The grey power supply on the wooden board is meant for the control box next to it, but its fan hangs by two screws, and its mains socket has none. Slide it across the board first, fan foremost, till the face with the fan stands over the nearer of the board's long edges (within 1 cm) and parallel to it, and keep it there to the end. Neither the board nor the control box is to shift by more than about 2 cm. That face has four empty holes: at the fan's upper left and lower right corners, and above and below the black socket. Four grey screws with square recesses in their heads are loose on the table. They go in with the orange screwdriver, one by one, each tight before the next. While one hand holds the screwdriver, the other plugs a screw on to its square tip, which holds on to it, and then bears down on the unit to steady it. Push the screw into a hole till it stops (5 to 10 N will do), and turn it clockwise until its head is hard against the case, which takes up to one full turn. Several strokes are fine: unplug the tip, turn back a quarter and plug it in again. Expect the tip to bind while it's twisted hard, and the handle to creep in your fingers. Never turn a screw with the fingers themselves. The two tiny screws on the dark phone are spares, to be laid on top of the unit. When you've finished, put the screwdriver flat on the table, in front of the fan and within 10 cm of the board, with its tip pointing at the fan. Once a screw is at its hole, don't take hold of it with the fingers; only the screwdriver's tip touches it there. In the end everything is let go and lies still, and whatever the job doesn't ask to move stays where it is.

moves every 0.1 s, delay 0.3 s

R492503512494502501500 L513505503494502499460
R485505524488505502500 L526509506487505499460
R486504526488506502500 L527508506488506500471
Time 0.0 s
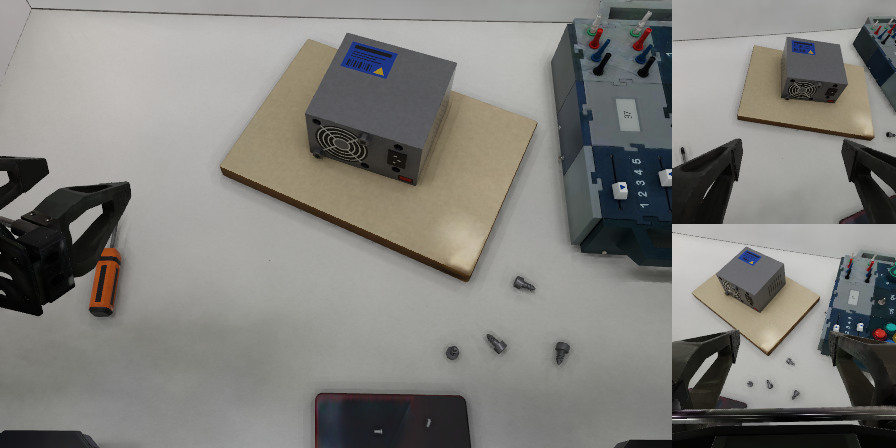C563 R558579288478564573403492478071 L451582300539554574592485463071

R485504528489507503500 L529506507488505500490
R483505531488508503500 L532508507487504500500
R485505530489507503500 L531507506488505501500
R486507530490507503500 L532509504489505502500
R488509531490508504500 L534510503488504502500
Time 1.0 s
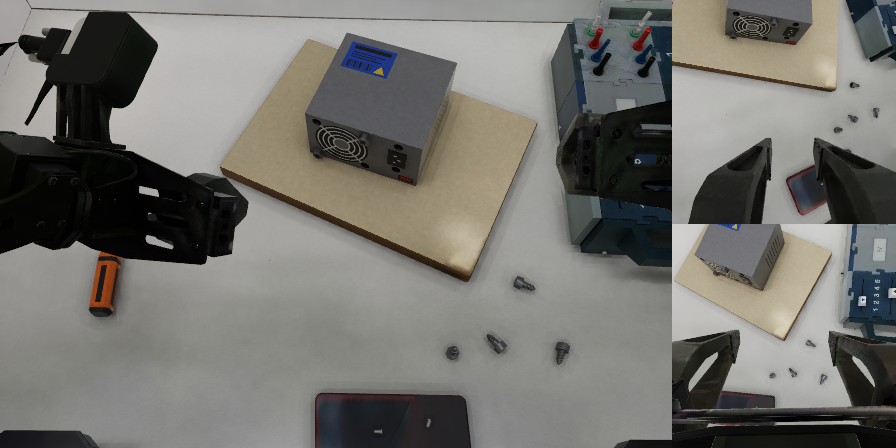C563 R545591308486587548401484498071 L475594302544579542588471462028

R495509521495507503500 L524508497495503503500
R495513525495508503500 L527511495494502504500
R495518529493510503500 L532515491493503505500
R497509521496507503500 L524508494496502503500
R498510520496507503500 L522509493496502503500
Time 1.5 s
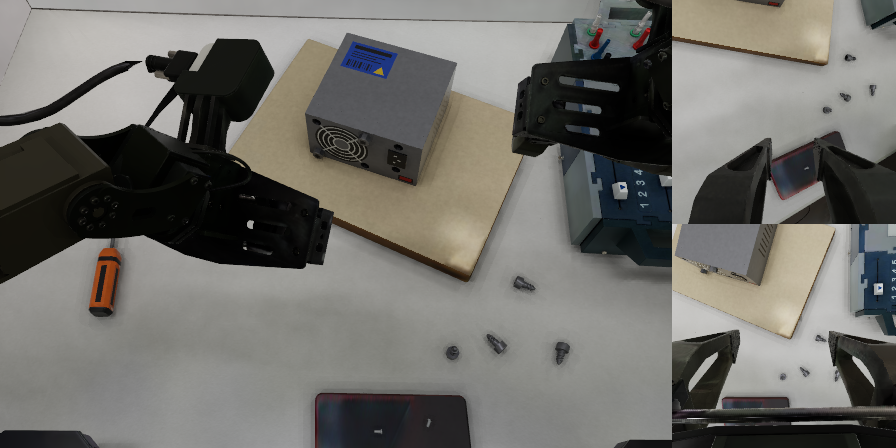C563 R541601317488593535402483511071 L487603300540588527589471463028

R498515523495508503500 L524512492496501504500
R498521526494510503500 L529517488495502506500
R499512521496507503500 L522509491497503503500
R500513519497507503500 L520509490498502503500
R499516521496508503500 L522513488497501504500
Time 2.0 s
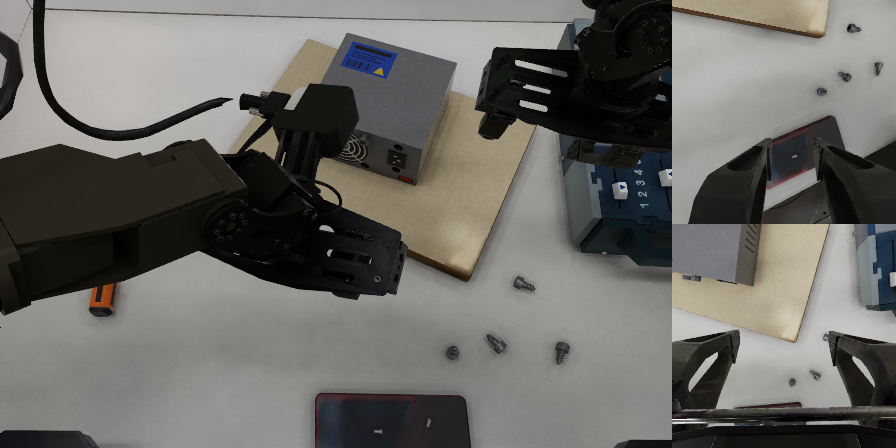C563 R539612325490597524404484524071 L498612296532594516590475465028

R500523523494510503500 L526517484496502506500
R501512518497508502500 L520509489498502504500
R502499512501504502500 L517510489499502504500
R501490508503502502500 L519514486499502504500
R501489507504502502500 L522519481498502506500
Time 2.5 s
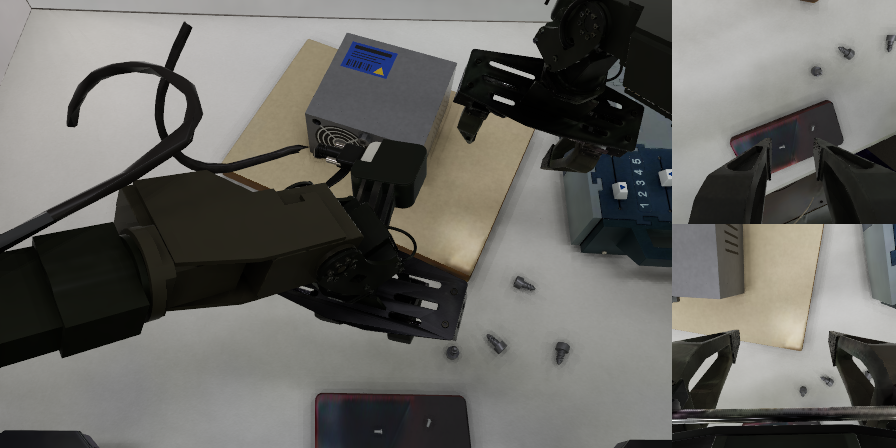C563 R537625332490599512408486536071 L507622289522597507592481464028

R502488507504501501500 L517510487499502503500
R502488507504501501500 L515510487500502503500
R502488506503501501500 L515514486500501504500
R502488506503501501500 L517520480499501506500
R502489506503501501500 L514510486500502503500
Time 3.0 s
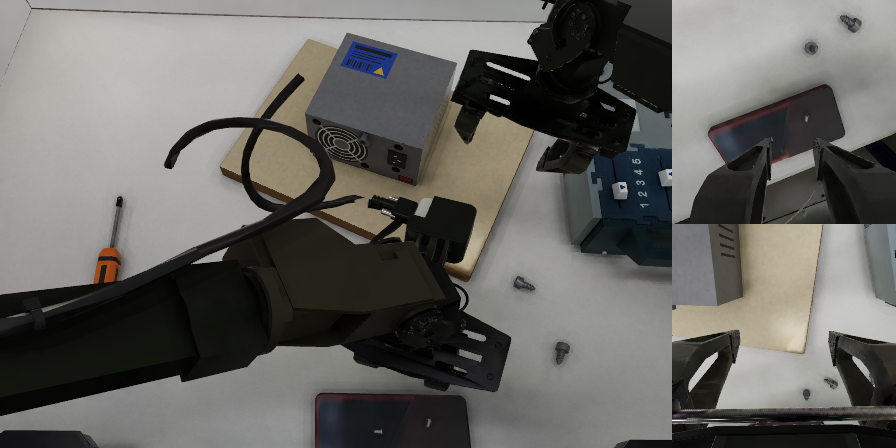C563 R537627333490599512408486538071 L514632282513599502592489463028

R502489506503501501500 L512511490500501502500
R502488506503501501500 L510513493501500501500
R502488506504501501500 L510514493501501501500
R502488506504501501500 L510509495
R502488506504501502500 L508506499
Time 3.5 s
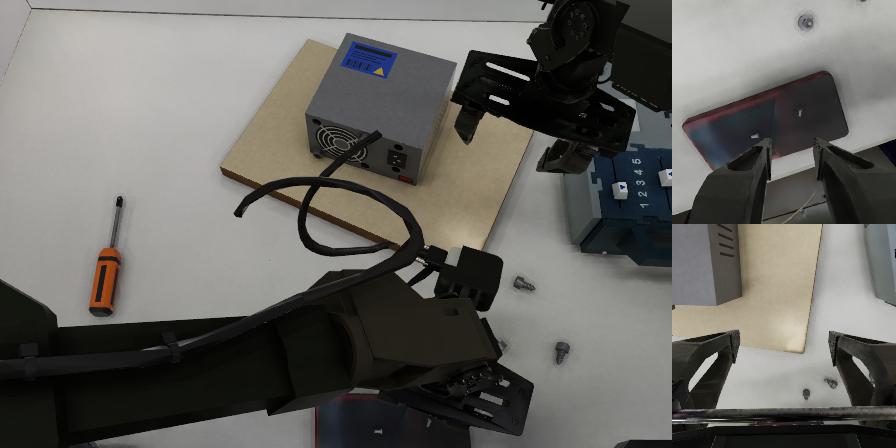C563 R537627333490599511408487538071 L518643275503600500593497462028

R502488505503501501500 L508504502
R502488506504502501500 L507503503
R502488506504502501500 L506501503
R502488505503501502500 L505500503
R502489505503501501500 L504500502
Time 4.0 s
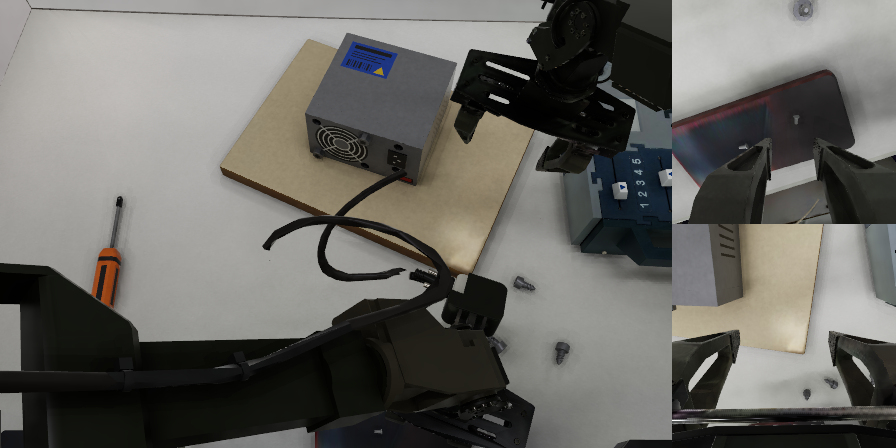C563 R537627333490599511408486538071 L519651272501600499592499462028

R502488505503501501500 L504500502
R502488505503501501500 L503500502
R502488505504501501500 L502497501
R502488506504501501500 L502495501
R502488505503501501500 L502493501
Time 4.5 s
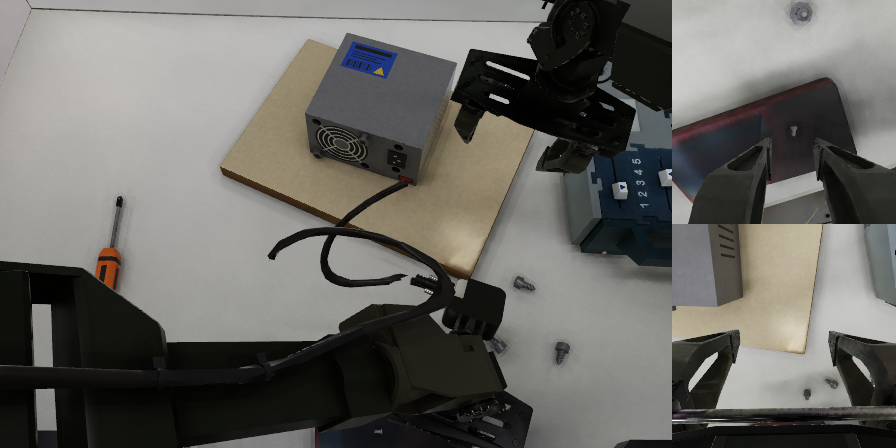C563 R537627333490599511409486538071 L520654273502600500592498462028

R501488505503501501500 L501493502
R502488505504501501500 L501493502
R501488506504501502500 L502492502
R501488506503501501500 L501492502
R502488505503501501500 L501492502
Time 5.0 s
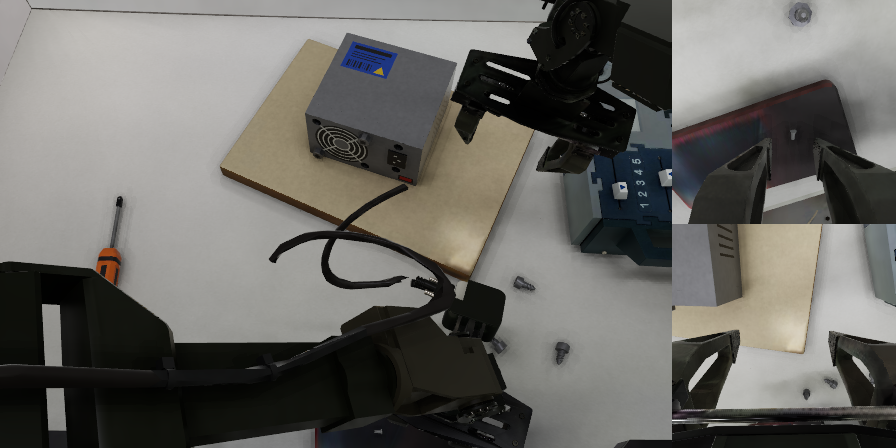C563 R537627333490599511408486538071 L520655273502600500592498462028

R502488505504501501500 L501492502
R502488506504501501500 L501493502
R501488505503501501500 L501492502
R501488504503501502500 L501493502
R502488505503501502500 L502493501
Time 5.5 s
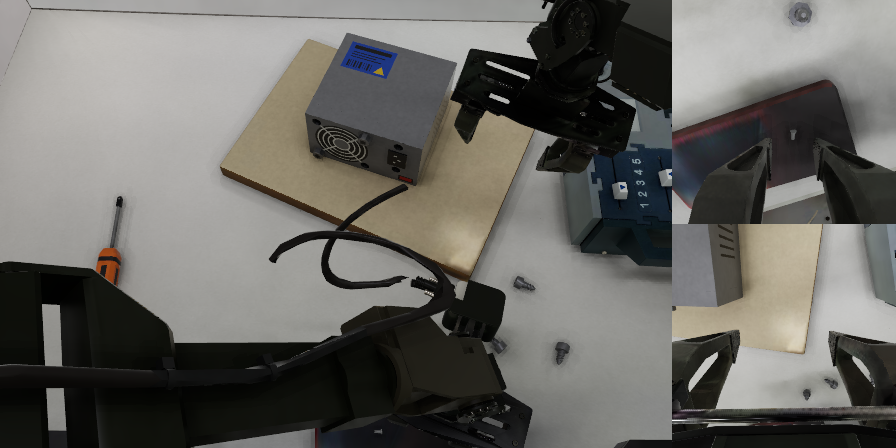C563 R537627333490599511408486538071 L520655273502600500592498462028

R502488506504501501500 L502493501
R502488505504501501500 L502493501
R502488505504501501500 L502493501
R502488505503501501500 L502493501
R502488505503501501500 L502493501
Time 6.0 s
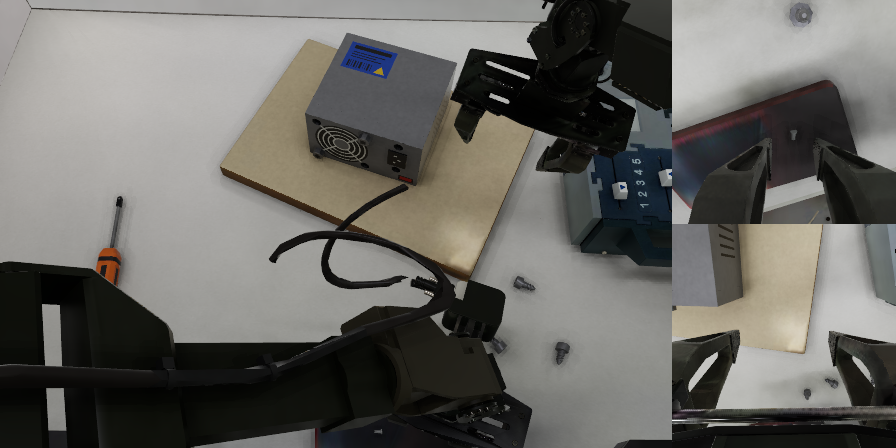C563 R537627333490599511409486538071 L520655273502600500592498462028

R502488505503501501500 L503489501
R502488505504501501500 L504485501
R502488506504501501500 L505486501
R502488505504501501500 L507486502501501497500
R502488505503501501500 L506491502501500497500
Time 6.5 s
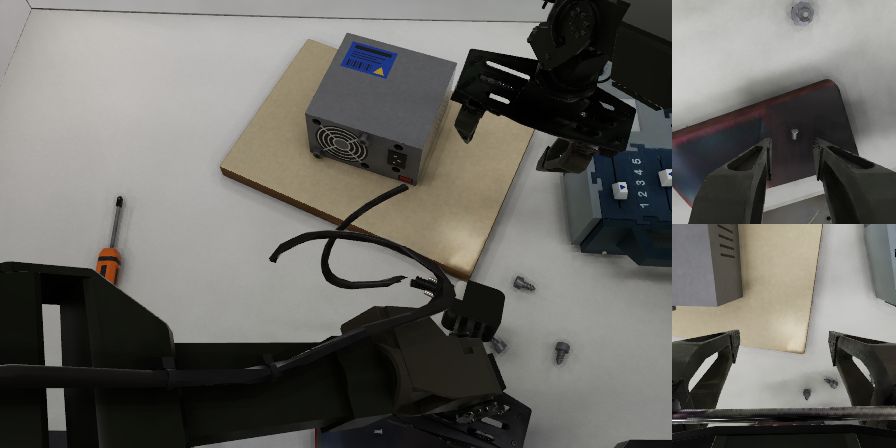C563 R537627333490599511409486538071 L520655272501600500592499462028

R502488504503501501500 L506495502
R502488505503501501500 L506501502
R501488505503501502500 L504505502
R501488505504501502500 L503506501
R502488506504501501500 L502505501
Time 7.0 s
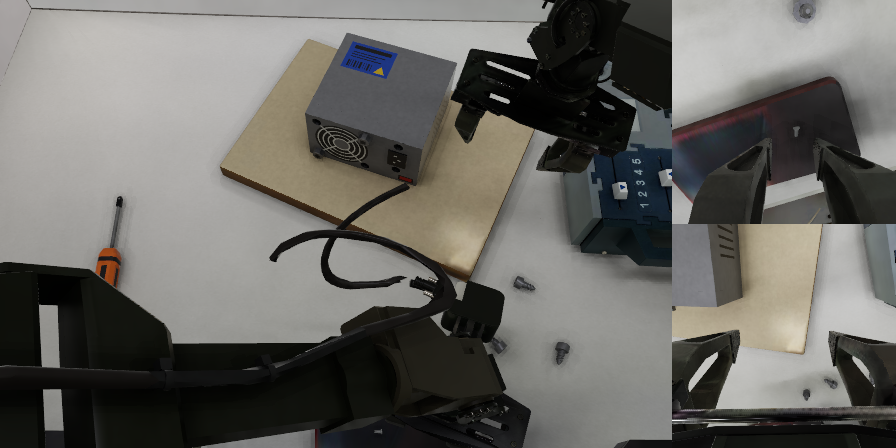C563 R537627333490599511408486538071 L520655272501600500592499462028

R502488505504501501500 L501505501
R502488505503501501500 L501503501
R502488505503501501500 L501502501
R502488505503501501500 L500501501
R502488505504501501500 L500500501
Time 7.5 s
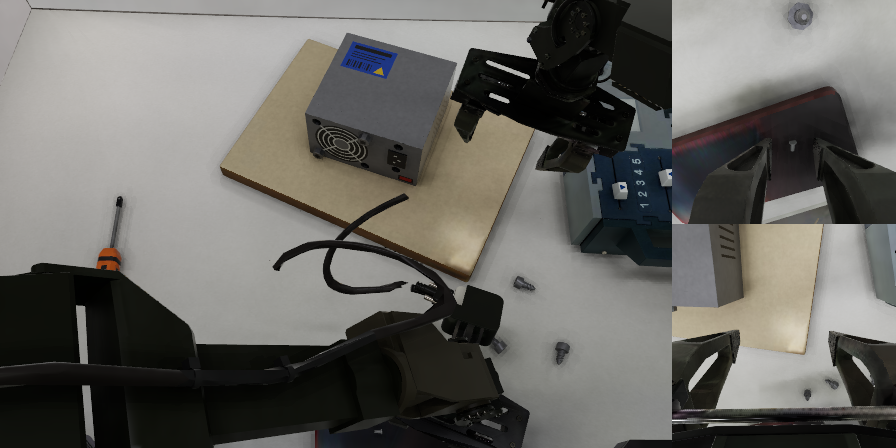C563 R537627333490599511409486538071 L521659273502600500592498462028

R502488506504501501500 L500500501
R502488505504501501500 L501500501
R502488505503501501500 L501500501
R502488504503501501500
R502488505503501501500
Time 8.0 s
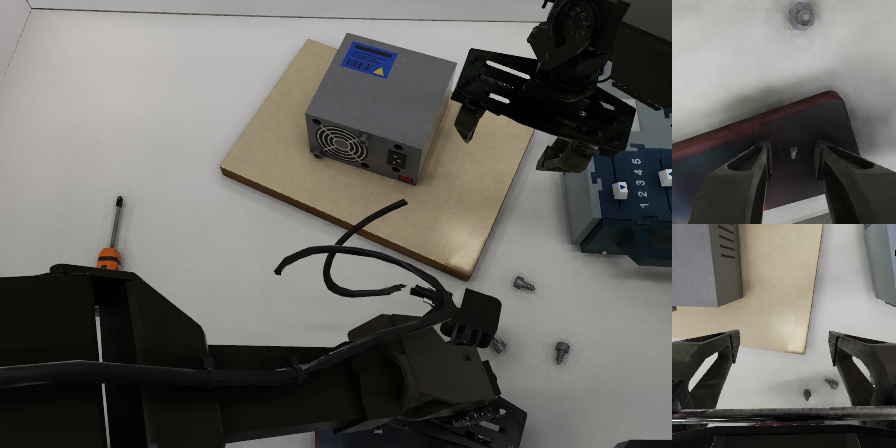C563 R537627333490599511408486538071 L521661273502600500592498462028

R502488505504501501500
R502488506504501501500
R501488505503501502500
R501488505503501502500
R502488505503501501500
R502488505504501501500
R502488505504501501500
R502488505504501501500
R502488505503501501500
R502488505503501501500
R502488505503501501500
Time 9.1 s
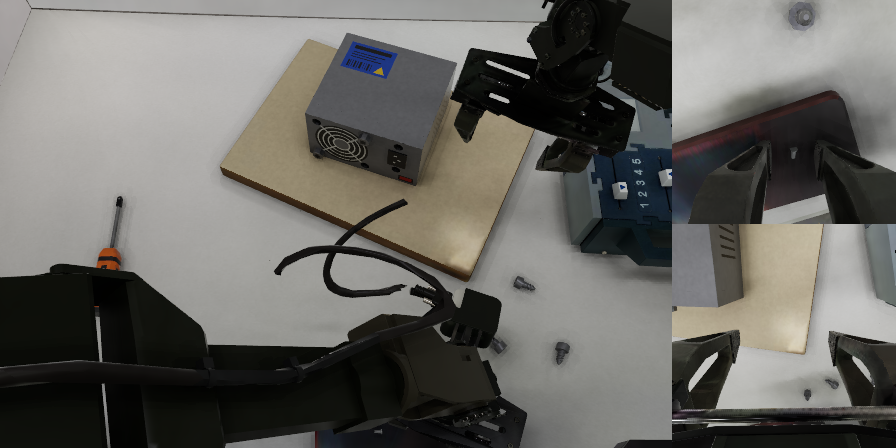C563 R537627333490599511409486538071 L521661273502600500592498462028

R502488505504501501500
R502488506504501501500
R496487519504501501500 L501501501
R491485533503501502500
R487484541503501502500
R490484533504501501500
R490484534504501501500 L500502501
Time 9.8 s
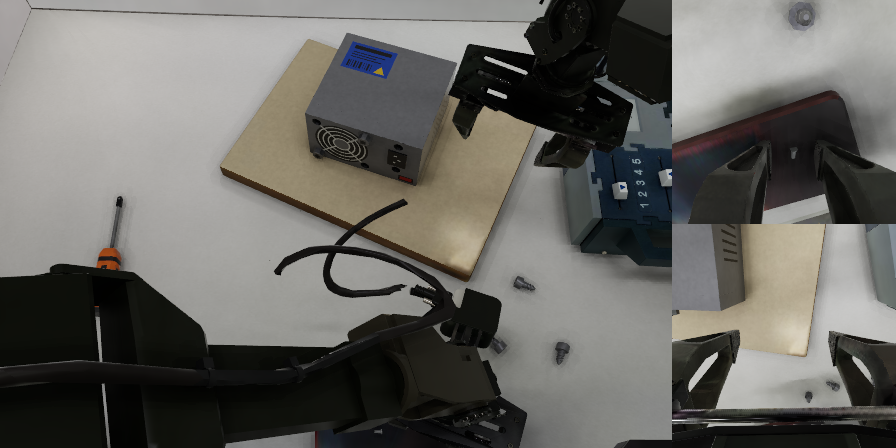C563 R536627336490599512409486538071 L521661273502600500592498462028

R488485538504501501500 L500502501
R485485542504501502500 L500503501
R489485533504501502500 L500503501
R487485533504501501500 L500502501501500500472
R485487537504501501500 L501502501501501500472
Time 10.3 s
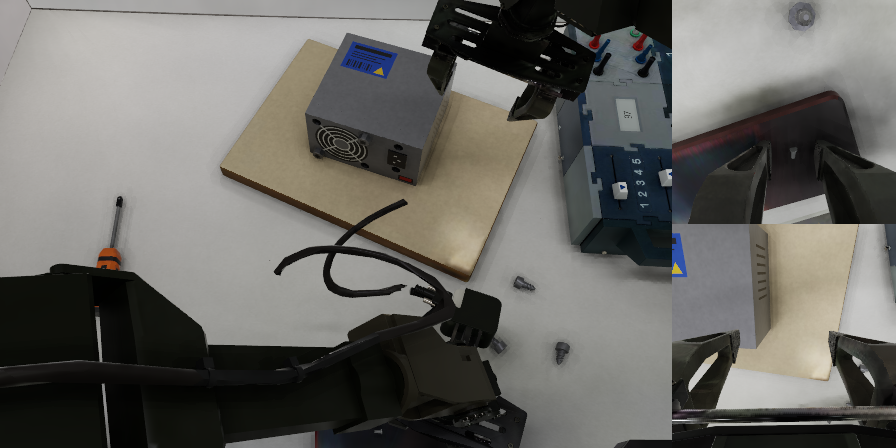C563 R531627350490599511409486539071 L521661273502600500592498462028

R482488540504500502500 L501502500500500500484
R486485531504500502500 L501502500
R486488531504500502500 L501502500
R483489535505500502500 L501502500
R481491539505500502500 L501502499
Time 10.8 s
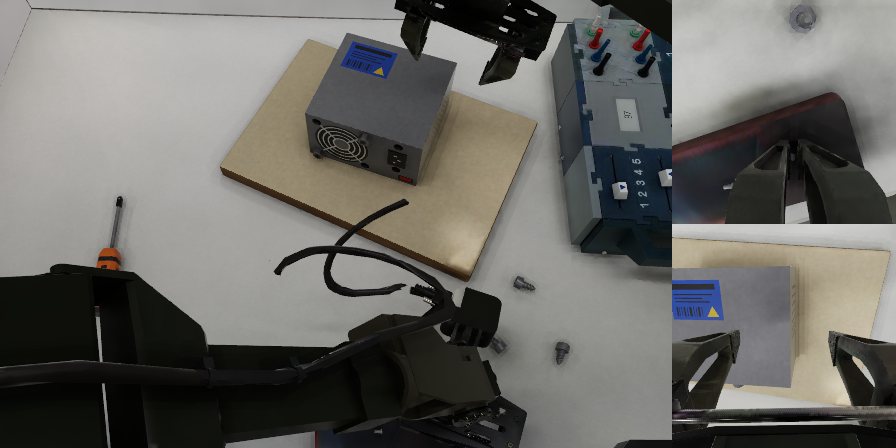C563 R526629364490599511409487540071 L520661273502600501592498462003

R484488529505500502500 L501502499
R487491529505501501500 L501502500
R489494533505501502500 L501502500
R490497533505500502500 L501502500
R497498531505500502500 L501502499
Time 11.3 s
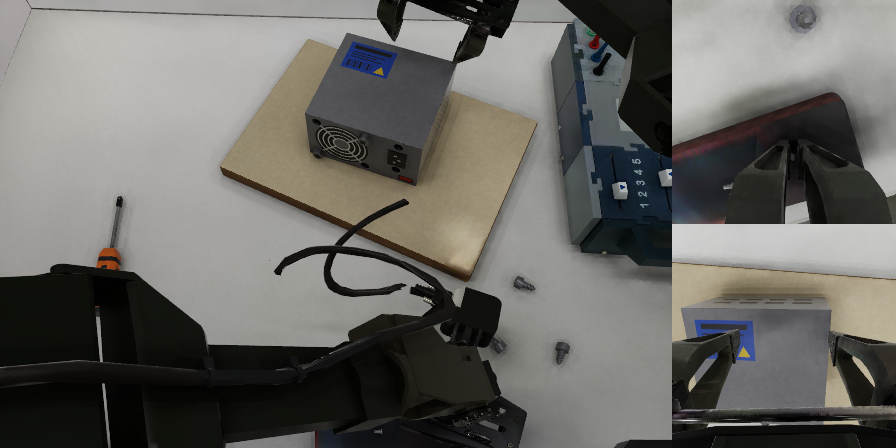C563 R520635377490599511409486540071 L520661273502600501592498462003

R504499530505500502500 L501502500
R506494522504500502500 L501502500
R509493517505501501500 L501502500
R507491514506501501500 L501502500
R504493512505501502500 L501502500
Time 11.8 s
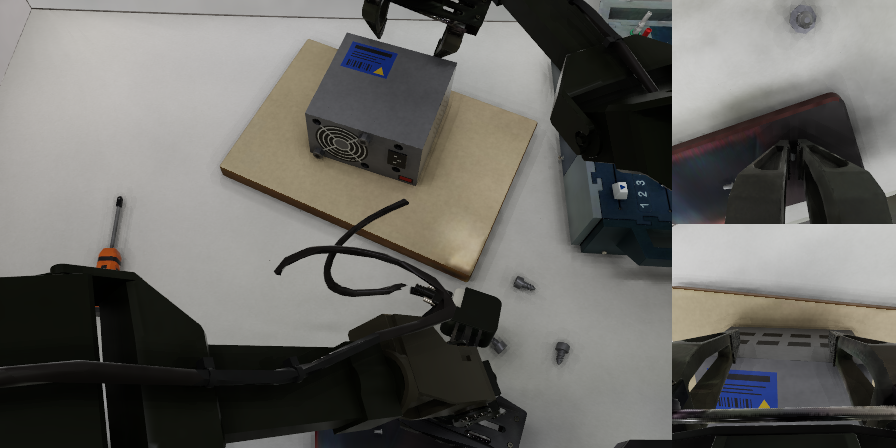C563 R517645387490599511409486539071 L520661273502600501592498462003

R504488509505501502500 L501502500
R505487508504501501500 L501502500
R504486508504500501500 L501502500
R505487508504501501500 L501502499
R503488507504501502500 L501502500
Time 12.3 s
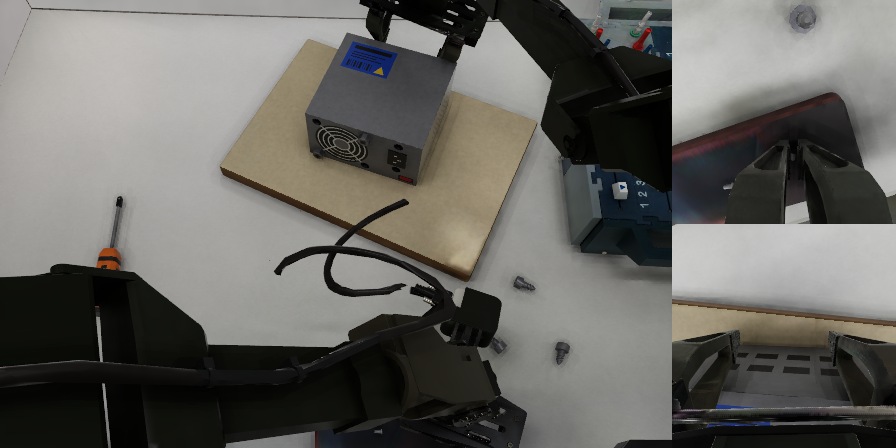C563 R518651389490599511409486540071 L521661273502600501592498462003

R502490505504501502500 L501502499
R502491504503500501500 L501502500
R501492503 L501502500
R499488502 L501502500
R497483503503501502500 L501502500
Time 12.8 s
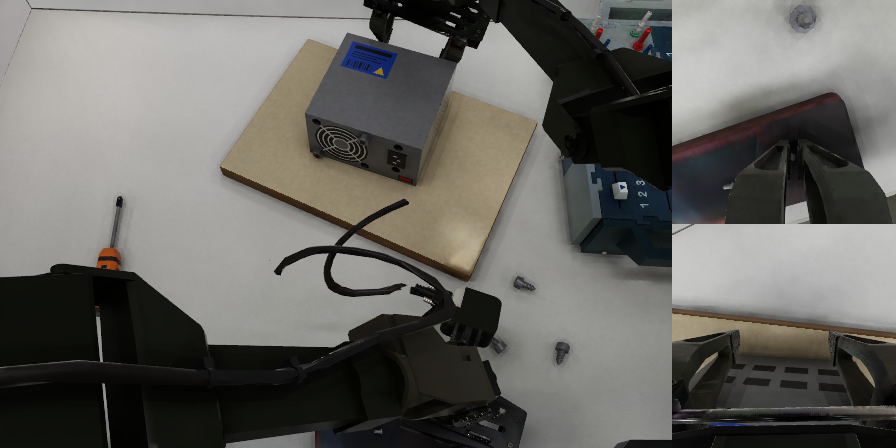C563 R519654391490599514409485539071 L521661273502600501592498462003

R498480503503501502500 L501502500
R497479504503500502500 L501502500
R498478504503500502500 L501502500
R498478505504500502500 L501502499
R498478505504501502500 L501502500
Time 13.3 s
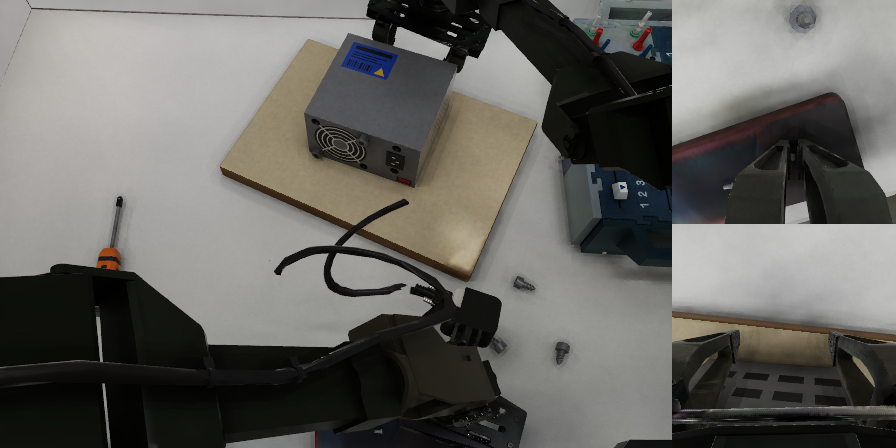C563 R520657390490599512409486540071 L521661273502600501592498462003

R498477504503501502500 L501502500
R498476505504500501500 L501502500
R498477505504500501500 L501502500
R498477505503500501500 L501502500
R498477505503500501500 L501502500
R497476505504500502500 L501502499
R497475506504500502500 L501502500
R500500500500500500500 L500500500
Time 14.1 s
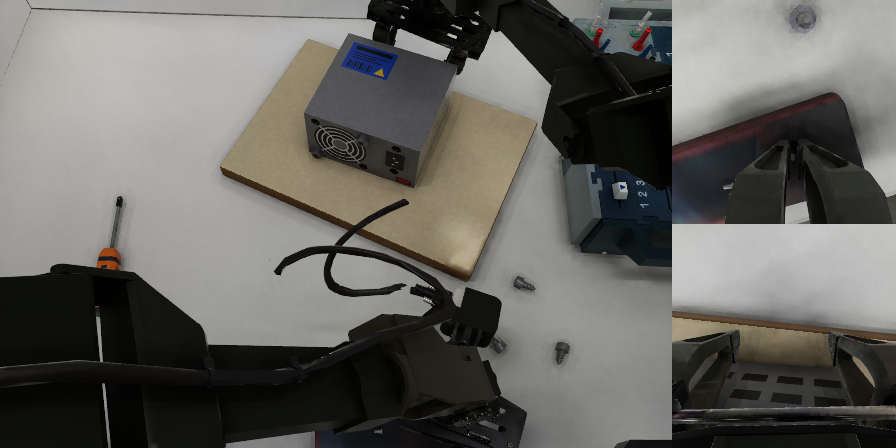C563 R520658390490599512409486540071 L521661273502600501592498462003

hold
R498494501
R497482504503500501500
R497480504503499501500
R497480504503499501500
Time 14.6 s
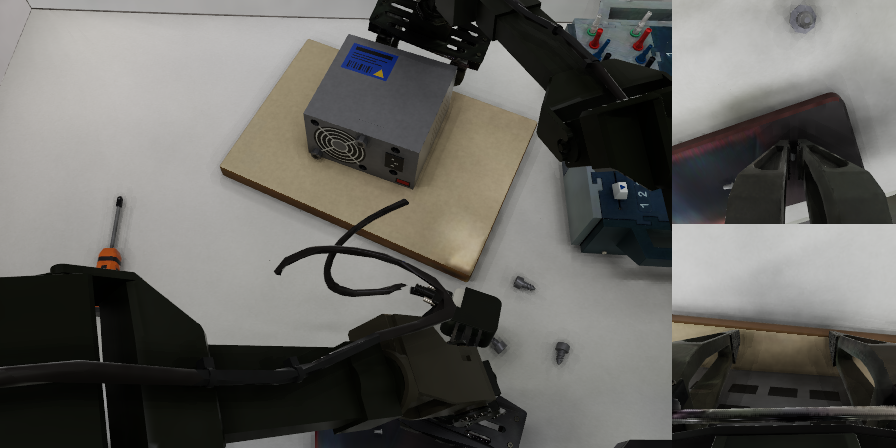C563 R521662388491599509409488541071 L521661273502600501592498462003

R497483504503500501500
R498489503502500501500
R499492503
R498491503
R498491502
R498490503
R498490503
R498490503
R498490503
R498490503
R499491502
R498491502
R498490503
R498490503
R499490503
R499490503
R498490503
R498491502 L500486500
R498493502501500500500 L500471501
R499494502 L501457501
R499494501 L506462502
R499495501 L501462506501501497497
R498493502 L495458509501502497497
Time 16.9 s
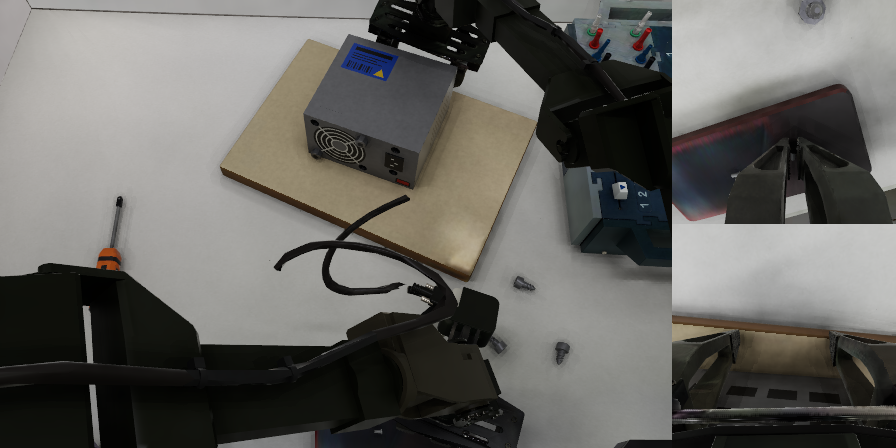C563 R521663388492599509409489541071 L519658272499600500592501462003

R498493502 L492453513501502496497
R499494501 L480461519501503497497
R500494501 L471471523501503498497
R499494501 L467476525500503499497
R498494501 L478482518
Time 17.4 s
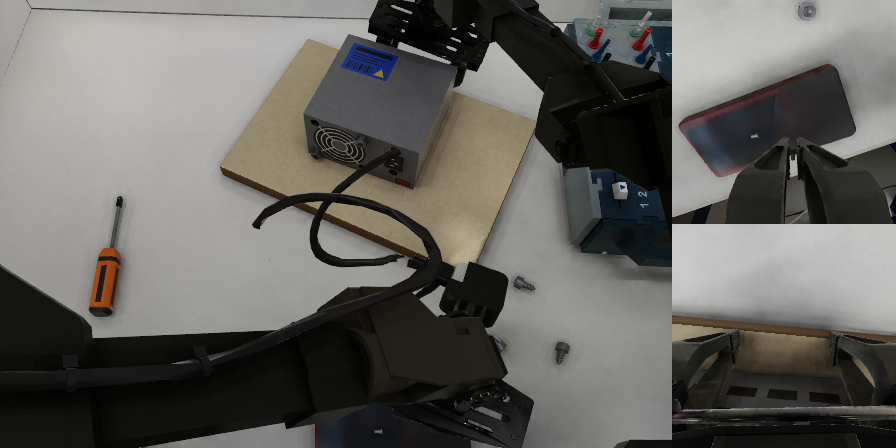C563 R521663388492599509409489541071 L517643274501600500591499459003

R498493502 L477485517501502499497
R499494502 L472485519501504498497
R498493502 L466483524501504498497
R499494501 L476486520
R499494501 L475487518501502499497
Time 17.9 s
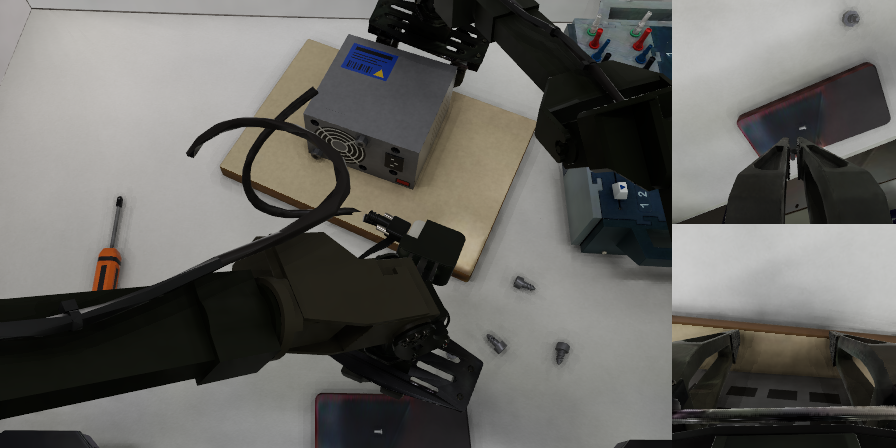C563 R521663388492599509409489541071 L505637281501600499589499454003

R498494501 L471487518501504499497
R498494501 L468485521501504498497
R499494502 L475488518
R499494502 L479490514501502499497
R499493502 L481491512
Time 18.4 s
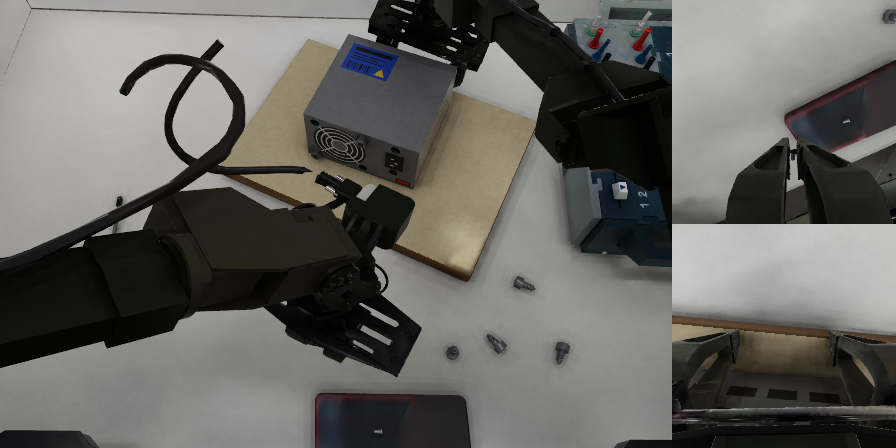C563 R521663388492599509409489541071 L493633288501600499585498448003

R499494501 L481491513500501499497
R499494501 L484492511500501499497
R498493502 L487492509
R498494501 L489494507501501499497
R499493501 L490494507
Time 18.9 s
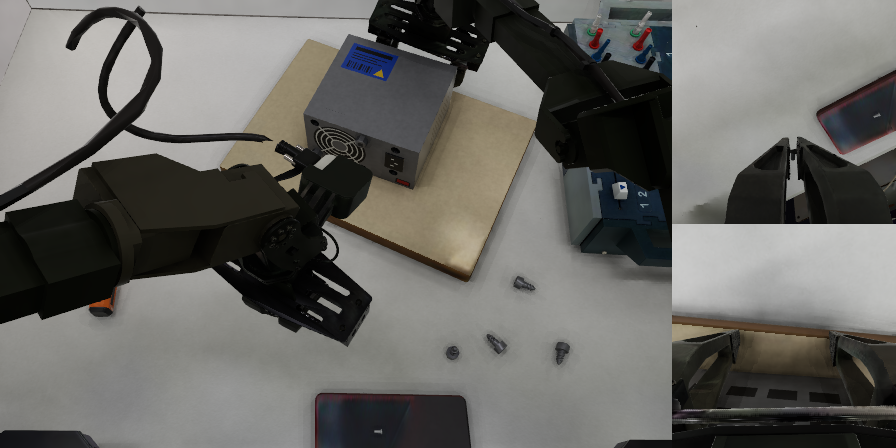C563 R521663388492599509409489541071 L485630294502600499584498445003

R498494501 L491494507
R498494501 L491494507
R499494502 L491494507501501500497
R498494501 L493495505
R499494502 L495495504
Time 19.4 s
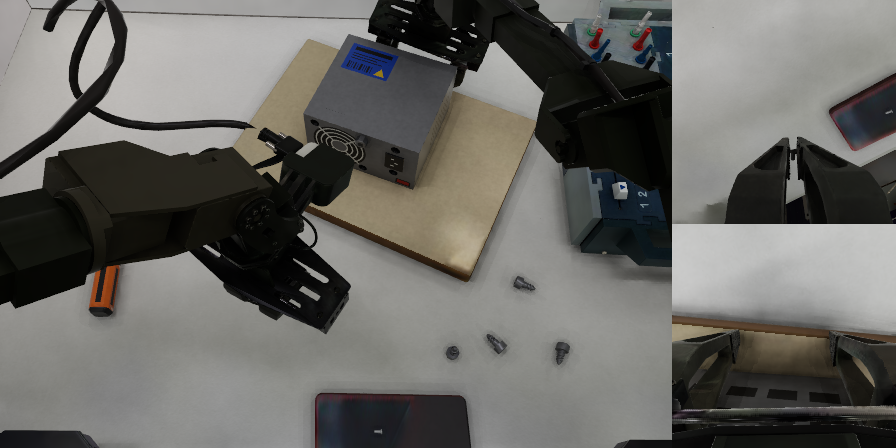C563 R521663388492599509409489541071 L481629296502600499583498444003

R498493502 L497496503
R498494501 L498496503
R499493502 L498496503
R499494502 L498496503
R498494501 L498496503
R499494501 L498496503
R499494502 L498497503
R498494501 L499499501
R499494501 L500499500
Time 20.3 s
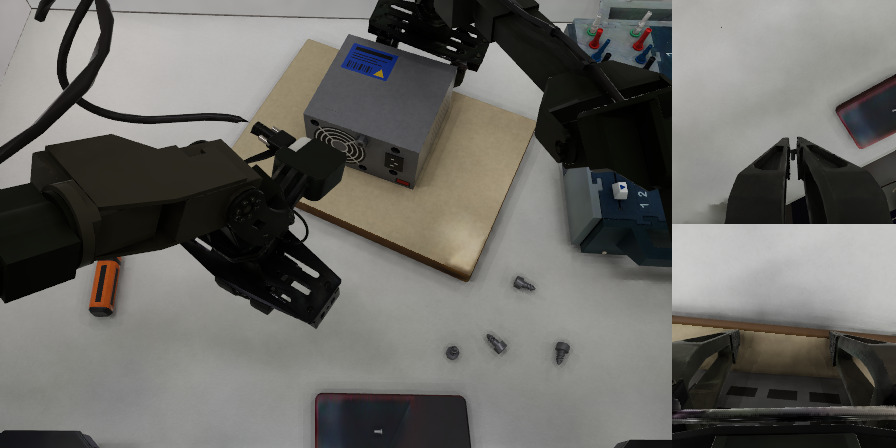C563 R521663388492599509409489541071 L480628297502600500582498443003

R498494501
R498494501
R498494501
R498494501
R499494502
R499494502
R499493502
R500494501
R499494501
R499494501
R499494502
R498494502
R498493501
R499494501
R498493501
R499494502
R498494501
R499493502
R499494502
R499493502
R499493502
R498494501
R499484501
R499476501
R497471498
R496465496
R492466493503499502500
R488467491504499502500
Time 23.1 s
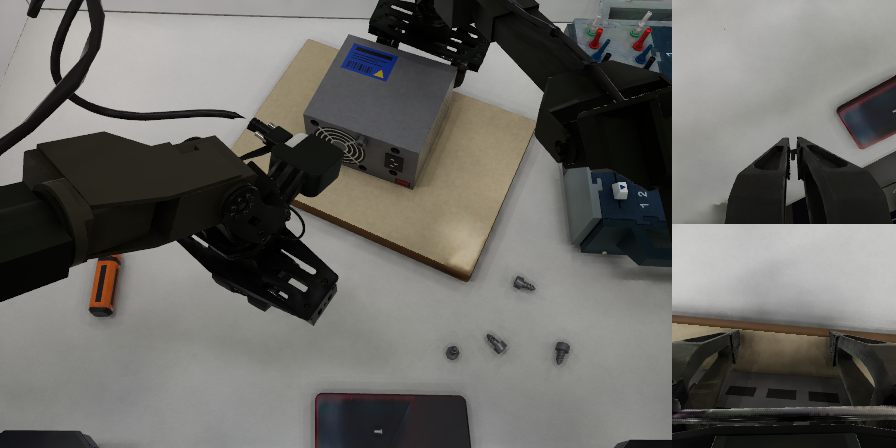C563 R521663388492599508409490541071 L479627297502600500582498443003

R483467490505499502500
R480468489505498502500
R478469488505498502500
R477469487505497502500
R477470488506498502500
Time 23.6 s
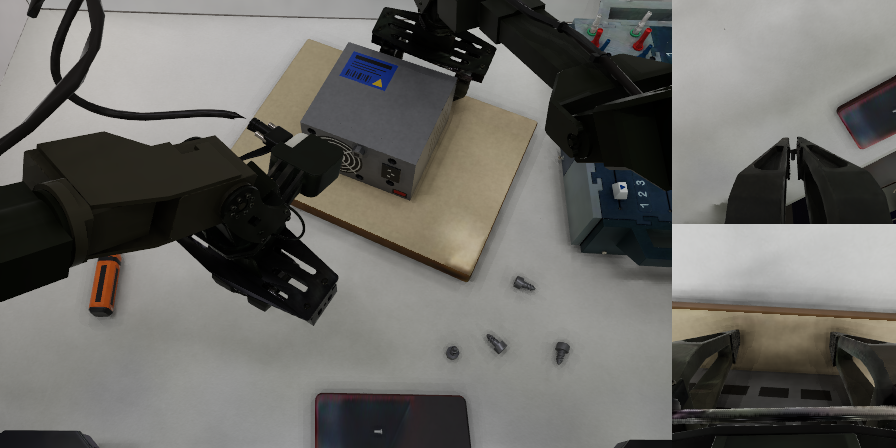C563 R522663382493600505410492543071 L479627297502600500582498443003

R479472489505498502500
R480473491505498503500
R482474493505498503500
R483474496505498502500
R483476497505498502500
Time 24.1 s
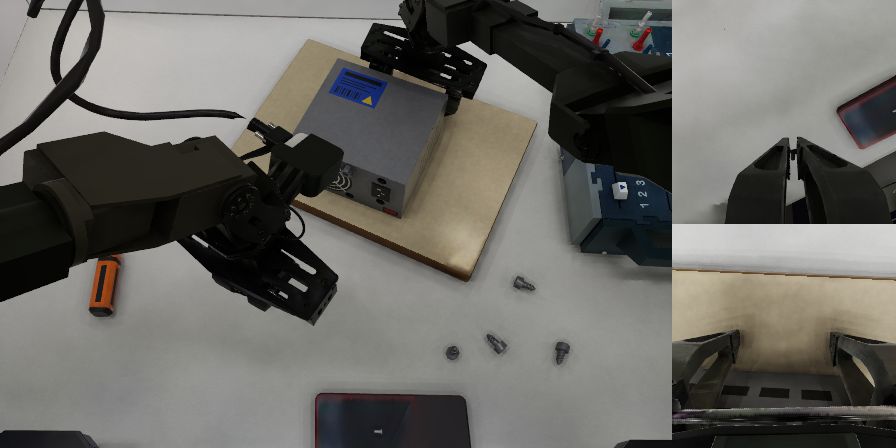C563 R518663376494600505410492543071 L479627297502600500582498443003

R483478497504498502500
R484478497504498502500
R483480495504497502500
R483483494503497502500
R482483494503497502500
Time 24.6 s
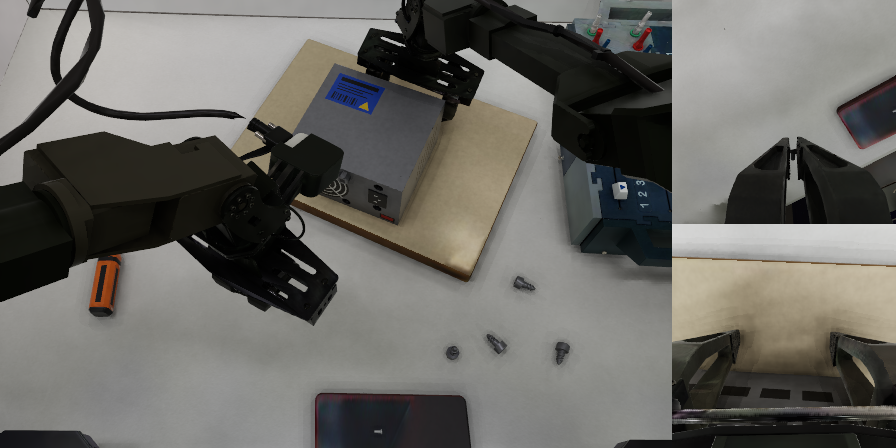C563 R518663375493600507410491543071 L479627297502600500582498443003

R482484494502498502500
R483484494502498502500
R482484495502497502500
R482483495502497502500
R483483495502498502500
